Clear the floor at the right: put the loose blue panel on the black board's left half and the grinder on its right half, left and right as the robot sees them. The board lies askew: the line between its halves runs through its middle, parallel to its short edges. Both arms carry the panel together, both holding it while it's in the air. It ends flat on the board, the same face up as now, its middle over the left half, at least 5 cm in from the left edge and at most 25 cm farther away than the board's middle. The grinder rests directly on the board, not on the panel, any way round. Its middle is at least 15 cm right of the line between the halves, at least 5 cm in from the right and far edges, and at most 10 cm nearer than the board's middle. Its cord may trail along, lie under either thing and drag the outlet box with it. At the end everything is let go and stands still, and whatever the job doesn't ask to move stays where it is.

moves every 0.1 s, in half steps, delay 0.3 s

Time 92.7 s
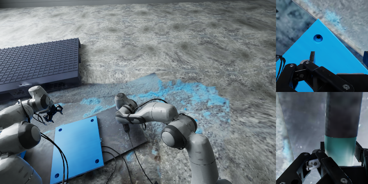C547 R464765404500600500406500467054e548659326 L325747401503600493545505589087e365635304

R495528516
R495508510
R498502504
R498508498
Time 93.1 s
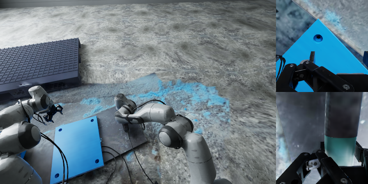C547 R463771406500600500406500467054e546663327 L325747401503600493545505589087e365635304

R500514498
R498514502
R498506504
R498506502
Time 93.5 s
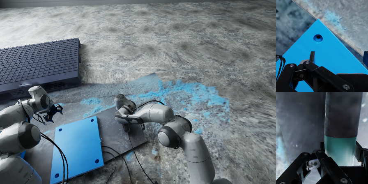C547 R463773406500600500406500467054e545666328 L325747401503600493545505589087e365635304

R498508500
R498506500
R498506500
R498506500
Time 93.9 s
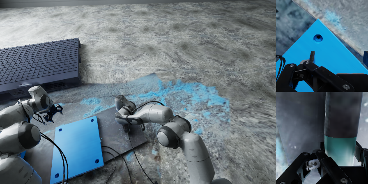C547 R463774406500600500406500467054e545667329 L325747401503600493545505589087e365635304

R498506500
R498506500
R498506500
R498506500
R498506500
R498506500500498500527
R498506500500498500527
R498506500498498500527
R504510494496498498520
R502512494498500500511
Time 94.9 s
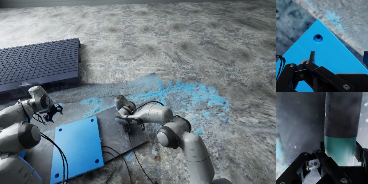C547 R462774407500600501406500466060e545667329 L325747401503600493545505589087e365635304

R500504496
R502502496
R504500498
hold
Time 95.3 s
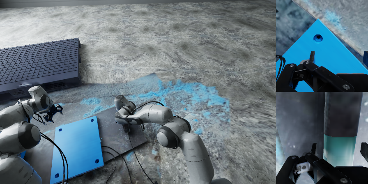C547 R462775407500600500406500466081e545668329 L325747401503600493545505589087e365635304

hold
hold
hold
hold
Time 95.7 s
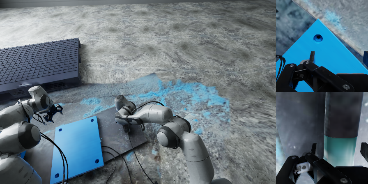C547 R463775406500600500406500466081e545667328 L325747401503600493545505589087e365635304

hold
R500498500
R500478500
R500460500
R502434498
R502424496
R514420495
R527424492
R541432489
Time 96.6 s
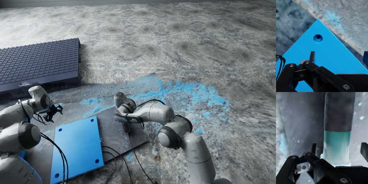C547 R463763407500600500406500466081e547661326 L325747401503600493545505589087e365635304

R549438488
R539454489
R527468492
R508490495
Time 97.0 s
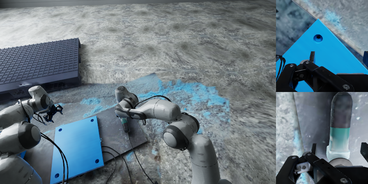C547 R471747405501600500406501466081e551652322 L325747401503600493545505589087e365635304

hold
hold
hold
hold
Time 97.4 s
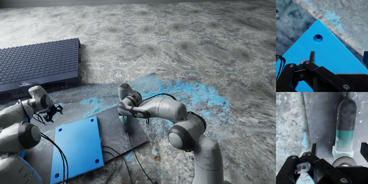C547 R474743404501600500406501466081e555647320 L325747401503600493545505589087e365635304

hold
hold
hold
hold
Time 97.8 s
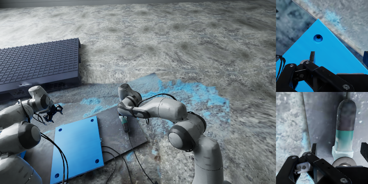C547 R474743404500600500406500466081e555647320 L325747401503600493545505589087e365635304

hold
hold
hold
hold
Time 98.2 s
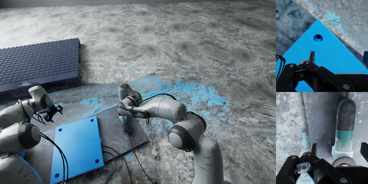C547 R474743404500600500406500466081e555647320 L325747401503600493545505589087e365635304

hold
hold
hold
hold
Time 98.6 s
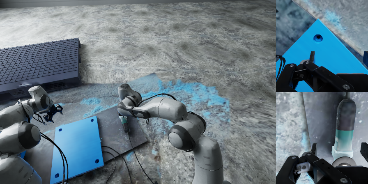C547 R474743404500600500406500466081e555647320 L325747401503600493545505589087e365635304

done
